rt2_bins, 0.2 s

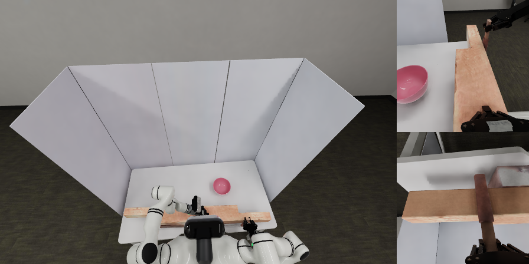R 192 -317 208, 90 -2 -44, 2 100 0, 24. L 253 -53 157, -2 -71 -70, -100 2 0, 0. Camera -77 34 1421, 66 -4 -75, -5 -100 1

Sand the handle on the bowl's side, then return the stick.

0 128 137 127 127 127 129 255 128 128 128 128 128 128 255
